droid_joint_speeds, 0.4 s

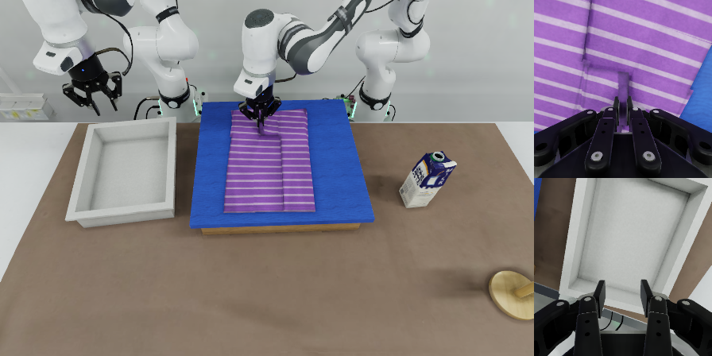R joints -3 -30 -5 -130 -3 100 -30, 390 -469 278, 0 0 -100, 41 -91 0, 42. L joints -3 3 -59 -119 3 121 -75, 297 -58 136, -1 -1 -100, 25 -97 0, 12. Camera 1051 -45 882, -58 1 -81, 0 100 1

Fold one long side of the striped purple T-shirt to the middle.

[0.00, 0.00, 0.00, 0.00, 0.00, 0.00, 0.00, 0.52, 0.01, 0.00, -0.01, 0.00, 0.00, 0.00, 0.00, 0.64]
